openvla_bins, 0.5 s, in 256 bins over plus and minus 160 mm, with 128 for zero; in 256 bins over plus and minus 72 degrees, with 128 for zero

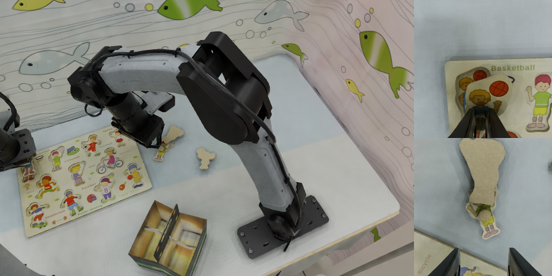R -134 4 753, 20 45 87, 82 41 -40, 39. L -433 53 749, -11 34 93, 91 -34 23, 11. Camera 709, 0 -53 -85

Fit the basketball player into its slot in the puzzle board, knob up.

129 126 129 131 132 127 97 128 129 128 128 128 128 0
